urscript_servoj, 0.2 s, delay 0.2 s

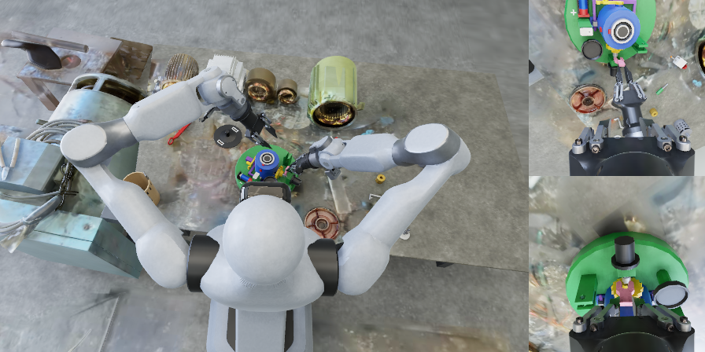R joints 63 55 -124 111 -76 11 2, 467 -96 143, 25 44 -86, -84 54 3, 17. L joints -54 -48 70 -97 130 -21 -66, 433 -22 387, -3 -56 -83, 89 -40 24, 42. Camera -170 2 1291, 46 0 -89, 2 -100 1
servoj([1.1019, 0.9567, -2.1683, 1.9318, -1.3311, 0.1939, 0.0361]) # right
rq_move(205) # right
servoj([-0.9359, -0.8434, 1.2292, -1.7013, 2.2675, -0.3622, -1.1559]) # left
rq_move(137) # left

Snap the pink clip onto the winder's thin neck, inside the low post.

servoj([1.1196, 0.9820, -2.1913, 1.9380, -1.3775, 0.1779, 0.0571]) # right
rq_move(255) # right
rq_move(135) # left
